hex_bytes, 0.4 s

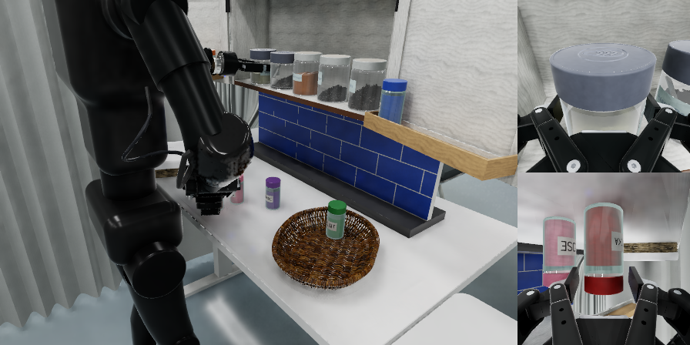R -124 446 915, -8 41 91, -100 0 -8, 62. L 23 161 1237, 89 11 44, 44 0 -90, 87. Camera 519, 0 41 91, 100 0 0

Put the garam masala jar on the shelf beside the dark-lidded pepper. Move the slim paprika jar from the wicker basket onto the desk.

7D08057B47F87F97F14797FE802798800800800000
